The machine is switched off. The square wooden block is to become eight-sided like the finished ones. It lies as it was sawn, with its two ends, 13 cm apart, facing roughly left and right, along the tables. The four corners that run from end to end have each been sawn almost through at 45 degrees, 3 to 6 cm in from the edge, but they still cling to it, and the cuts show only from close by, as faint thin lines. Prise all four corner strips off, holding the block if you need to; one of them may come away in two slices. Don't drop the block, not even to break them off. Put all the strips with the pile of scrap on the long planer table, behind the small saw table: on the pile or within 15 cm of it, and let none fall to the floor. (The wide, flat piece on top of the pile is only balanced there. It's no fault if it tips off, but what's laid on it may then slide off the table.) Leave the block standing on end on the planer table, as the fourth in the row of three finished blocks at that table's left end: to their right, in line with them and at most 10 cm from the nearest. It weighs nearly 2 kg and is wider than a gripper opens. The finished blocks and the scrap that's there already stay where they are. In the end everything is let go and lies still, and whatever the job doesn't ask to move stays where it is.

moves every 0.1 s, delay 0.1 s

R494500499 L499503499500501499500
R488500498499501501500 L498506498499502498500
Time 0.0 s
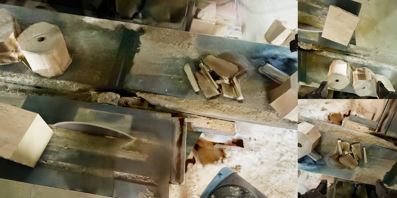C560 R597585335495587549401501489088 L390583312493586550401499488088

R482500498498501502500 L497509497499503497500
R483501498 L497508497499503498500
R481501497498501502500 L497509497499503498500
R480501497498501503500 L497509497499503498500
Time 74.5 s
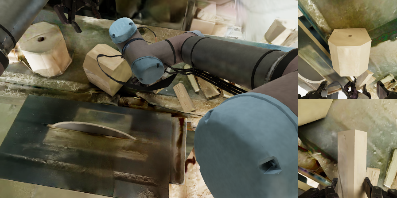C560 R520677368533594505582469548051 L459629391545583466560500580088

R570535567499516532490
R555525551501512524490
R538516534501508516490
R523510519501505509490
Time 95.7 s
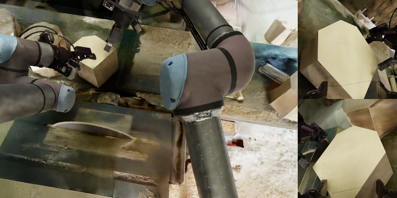C560 R465665400451572451490551586088 L451663380554571546577437507088

R514492512 L483488496
R514490511501500499500 L484487500494498499500
R514489510502499498500 L485486503488496498500
R514488509505498496500 L487485508482494496500
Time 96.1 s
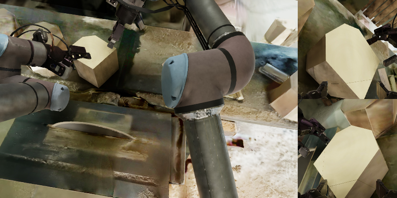C560 R468663403451572452490551586088 L447660379554572545577437508088

R514487508508496494500 L488484510478492495500
R513486506512495491500 L490485513474491495500
R512482505515494489500 L492485514472490494500
R509481503518492486500 L493486515471490494460
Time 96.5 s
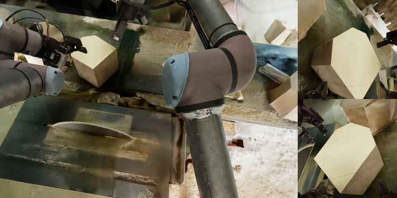C560 R472661405456577455490546588088 L444657381554577535574437523088

R508482500520492484500 L494487516470489494460
R506483498522491483500 L495489516469489494460
R505483497523491483500 L496490516469489494490
R503485495523490482500 L497491517469489494460
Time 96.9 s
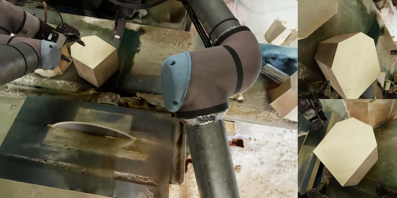C560 R474657405469588465489533594088 L442654385555581520568442545073

R501487493523490482500 L498492517469489494460
R499490491523490482500 L498493517469489494460
R497492490523490482500 L498493517469489494460
R494497488521491484500 L499494517469489494460
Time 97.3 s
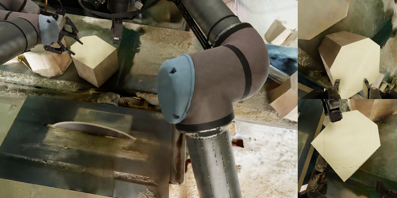C560 R475654404485597481484516597088 L442652389558581504561453564039

R492501487520492486500 L499495517469489494466
R491505487514495490500 L500497517469489494481
R491508488509497494500 L500499517470489494492
R492507491505498497500 L500500514476491496494
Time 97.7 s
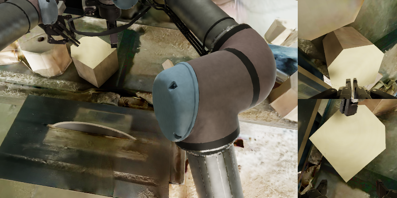C560 R473654401498600496479503598088 L441651393562578489552469579005

R494505493503499498500 L500501513477492496500
R496503496 L501503512479492496500
R498501497 L501503511480493496500
R499500498 L501505510482494497500
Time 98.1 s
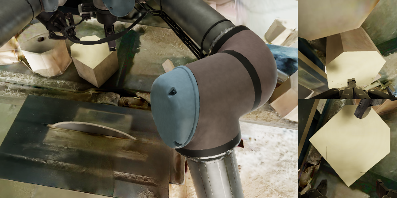C560 R472656400500600500478500597088 L441651396566572479546484588001

L501507509485495497500
L501508508487495498500
L501508507489496498500
L501507506491496498500
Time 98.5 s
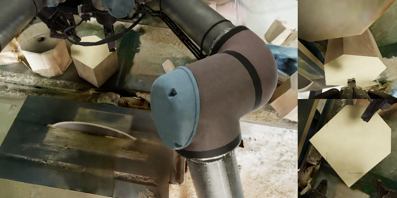C560 R472656399500600500478500597088 L441652398569567473541495591001

L500507504494498499500
L500507503496498499500
L500507502
L500507502
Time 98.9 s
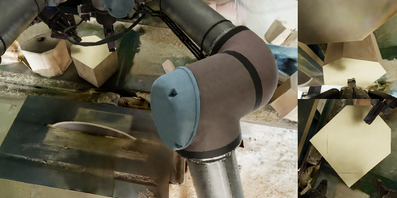C560 R472656399500600500478500597088 L441654399570565470539500592001

L501506502
L501506502
L501506502
L501505502
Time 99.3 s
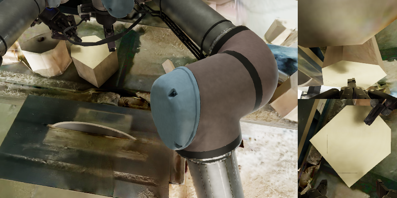C560 R472656399500600500478500597088 L441655400570565470539500592001

L501505501
L500505501
L500505501
L500505500
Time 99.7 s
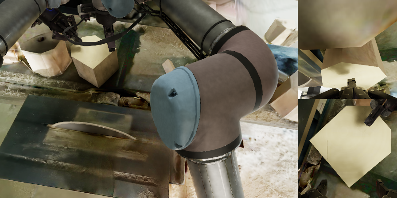C560 R471656399500600500478500597088 L441656400570565470539500592001

L500506500
L500506500
L501505500
L501505500
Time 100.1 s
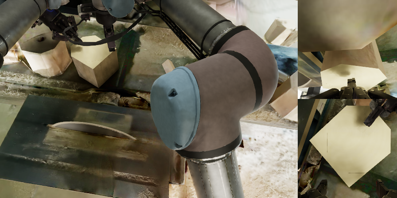C560 R472656399500600500478500597088 L441657400570565471539500592001

L501505500
L501505500
L501504500
L501503500
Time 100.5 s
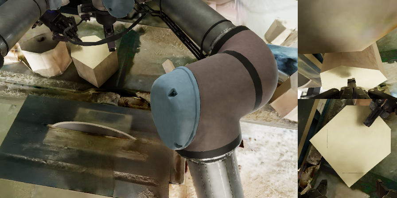C560 R472656399500600500478500597088 L441658400570565471539500592001

L501503500
L501502500
L501502500
L501502500
L500502500
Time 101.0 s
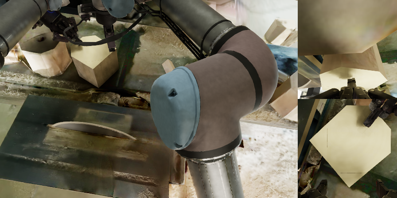C560 R472656399500600500478500597088 L442658400571564470538500592001

L500503500
L500503500
L500503500
L500502500
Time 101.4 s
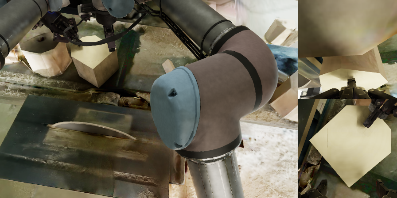C560 R472656399500600500478500597088 L442659400571564470538500592001

L500502500
L500502500
L500502500
L500502500
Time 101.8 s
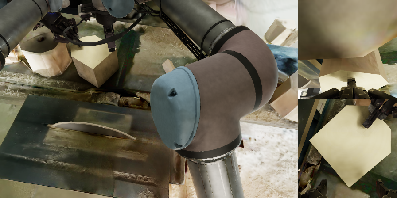C560 R472656399500600500478500597088 L442660400571564470538500592001

L500502500
L500503500
L500503500
L500503500
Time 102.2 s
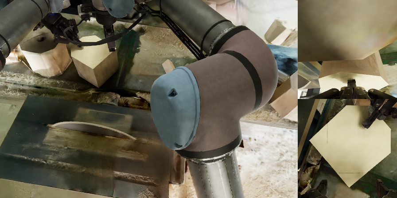C560 R472656399500600500478500597088 L442660400571564470538500592001

L500500500
hold
L500499500
L500498500
L500498499
L500499499
L500500500
L500501500
hold
L499502500
L499503500
L499503500
L499503500
L499503499
L499503499
L499502499
L499503499
L499502499
L499503499
R500505501 L499499499
R500510501 L499496499
R500516501 L499496499
R500520501 L499496499
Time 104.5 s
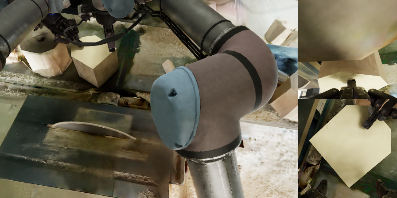C560 R471657399500600500478500597088 L442660400571564471538500592001

R500523501 L499496500
R500523501 L499496500
R500524501 L500496501
R500524501 L500497500
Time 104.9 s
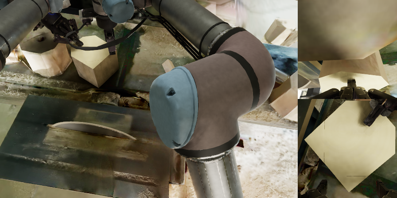C560 R471661399500600500478500597088 L442660400571564470538501592001

R499519501 L500497500
R498515501
R496512500
R494510499
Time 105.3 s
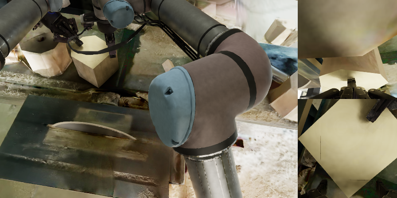C560 R471666400500600500478500597088 L442659400571564470538500592001

R493509498
R493508498
R494507499 L500502500
R494506499
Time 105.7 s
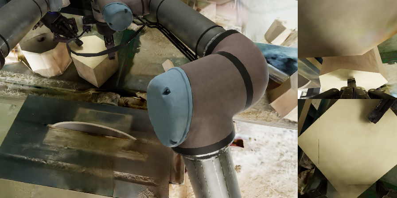C560 R470668399500600500478500597088 L442659400571564471538500592001

R496504500500500500493
R498502500500500500493
R500501501500500500487
R502500501500500500487
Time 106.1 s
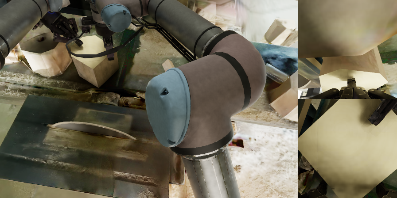C560 R469669399500600500478500597085 L442659400571564471538500592001

R503500501500500500485
R504500501500500500487
R503500501500500500484
R502499501500500500485
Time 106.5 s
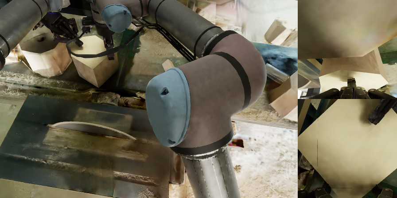C560 R470669399500600500478500597072 L442660400571564470538500592001

R501499501500500501490
R500499500500500501492
R499499500500500501495
hold
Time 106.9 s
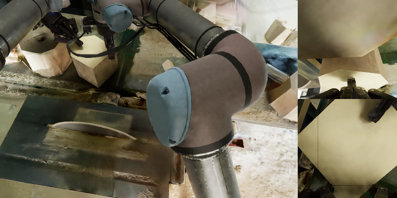C560 R470669400500600500478500597065 L442659400571564470538500592001

hold
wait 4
R500499500500500500460 L500502500
L500503500
L500503500
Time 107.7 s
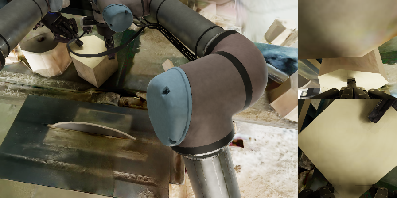C560 R470669400500600500478500597064 L442659400571564470538500592001

R502499500 L500503500
R503499501500500501490 L500503499
R504499501 L500503499
R505498502500500502490 L500503499
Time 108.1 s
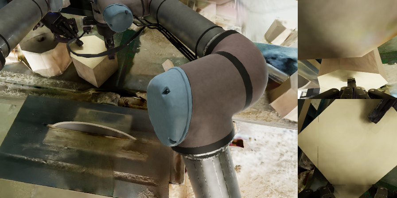C560 R470669399500600500478500597064 L442660400571564471538500592001

R506498502500500503490 L500502500
R507497503499500503490
R508496503499500504490 L500499500
R509496503499500504490 L500498500
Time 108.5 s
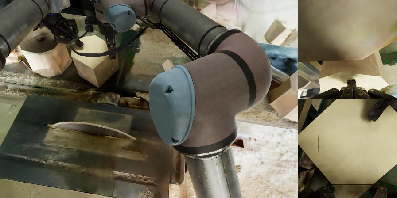C560 R471669400498600499478500597064 L442660400571564470538500592001

R510495503499500504490 L500497500
R512494503499501504490 L500497500
R513493504500501504490 L500497500
R511494504500501503490 L500497500
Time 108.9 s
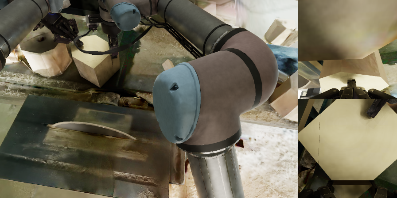C560 R473668400494600498478501597064 L442660400571564470538500592001

R512494504 L500498500
R512494504
R511495503 L500499500
R510498502
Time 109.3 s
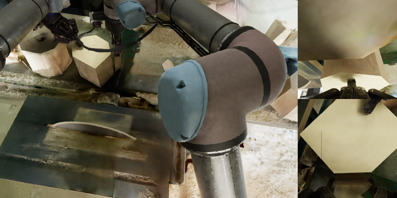C560 R476666401492600498478500598064 L442660400571564470538501592001

R507496501 L500500500
R505495501
R503495500 L500501500
R502495500
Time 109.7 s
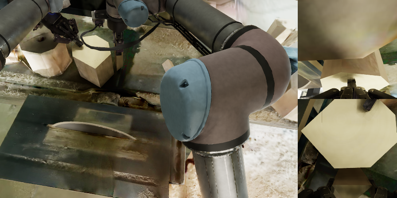C560 R477665401492600498478500598064 L442660400571564470538500592001

R502494500
R502494500
R502494500
R501494500
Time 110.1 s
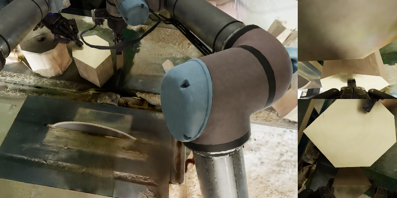C560 R477663401492600498478500598064 L442660400571564470538500592001

R501495501
R501496501
R501496501
R501496500
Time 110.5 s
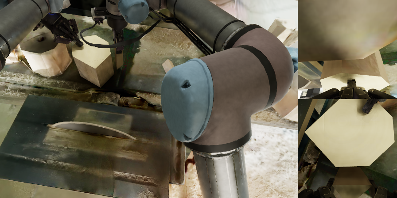C560 R477662401492600498478500598064 L442660400571564470538500592001

R501497500
R501497500
R501497500
R501497500
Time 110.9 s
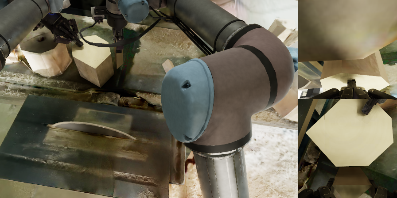C560 R477661401492600498478500598064 L442660400571564470538500592001

R501497500
R501497500
R501497500
R501497501
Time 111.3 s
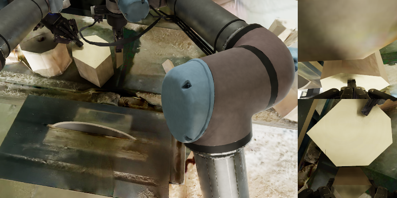C560 R477660401492600498478500598064 L442660400571564470538500592001

R501498501
R501498501
hold
hold
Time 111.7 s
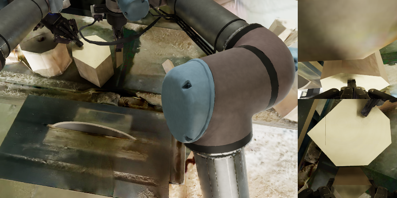C560 R477659401492600498478500598064 L442660400571564470538500592001

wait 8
R512502508500502500490
R546502531500507499490
R596503560500515498490
R590503556500514498490
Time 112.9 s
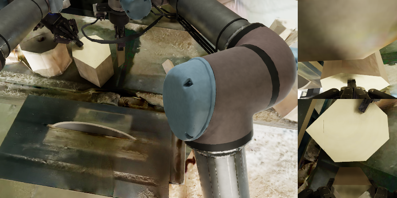C560 R481659404492600498480500598064 L442660400571564470538500592001

R636503574500521497490
R608502556500516497490
R651503567500522496490
R620502550500518497490
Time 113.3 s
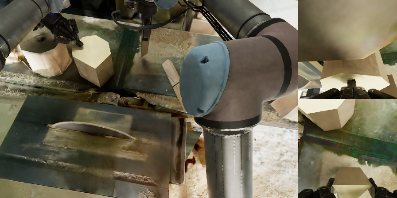C560 R508660420494600499495500600064 L442660400571564470538500592001

R658503554500523496490
R623503539500518497490
R650503538500521497490
R614502526499516498490
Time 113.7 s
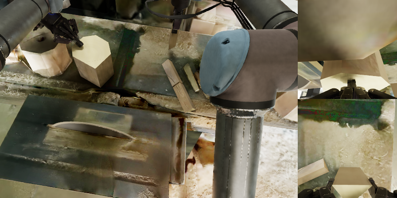C560 R542660433497600500512500599064 L442660400571564470538500592001

R624502522499517497490
R606502515499514498490
R578502510499511498490
R551501506500507499490
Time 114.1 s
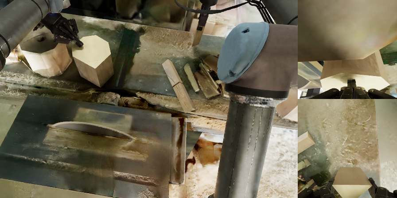C560 R570661439499600500525500597064 L442660400571564470538500592001

R527501503500504499490
R513500501
R506500501
R503500501
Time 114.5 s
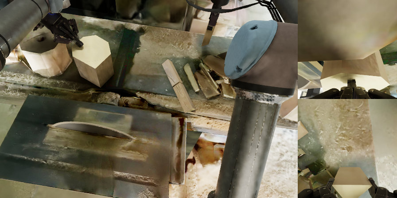C560 R580661440500600500529500596064 L442660400571564470538500592001

hold
hold
hold
R499504500 L500501500
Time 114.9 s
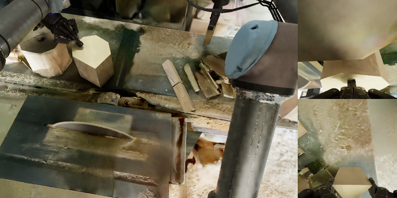C560 R580661440500600500530500595064 L442660400571564470538500592001

R499507500
R499510499 L500502500
R499513499 L500503500
R499514499 L500503500
R499515499 L500503500
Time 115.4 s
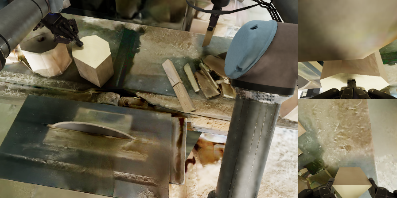C560 R581663440500600500530500595064 L442660400571564471538500592001

R499514499 L500503500
R499514499 L500503499
R499512499 L500503499
R499510499 L500503499
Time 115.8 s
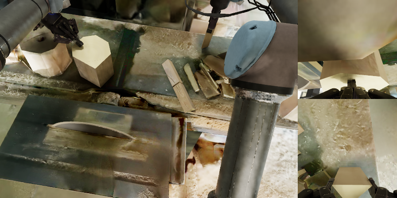C560 R581666440500600500530500595064 L442660400571565471538500592001

R499508499 L500502499
R499507498 L500502499
R499505498
R499504498
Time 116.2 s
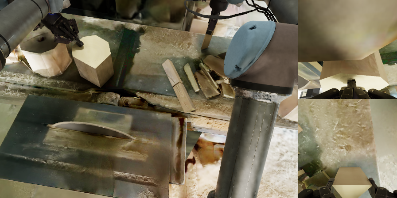C560 R581668440500600500530500595064 L442660400571564471538500592001

R499502499500500500522
R499501499500500500522 L499502499
R499501499500500500522 L499502499
R499500499500500500522
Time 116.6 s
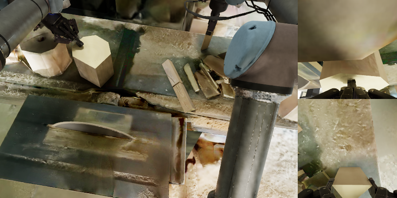C560 R580669440500600500530500595065 L442660400571564471538500592001

R499499500500500500520
hold
R499498500
hold
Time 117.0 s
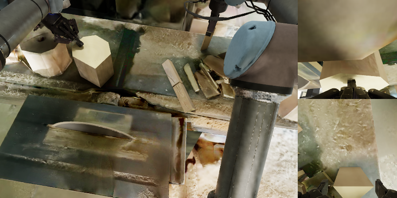C560 R580669440500600500530500595086 L442660400571564471538500592001

hold
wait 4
R500496501 L499502499
R500493500
R500489500
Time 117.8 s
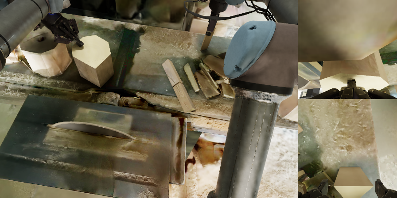C560 R580668440500600500530500595086 L442660400571564471538500592001

R500486500
R500485500
R500486500
R500487500
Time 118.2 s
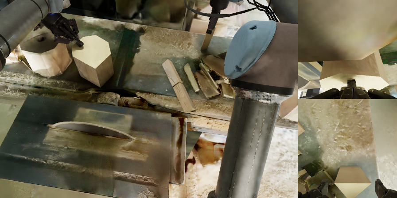C560 R580665440500600500530500595086 L442660400571564471538500592001

R500488500
R500489500
R500490500
R500491500
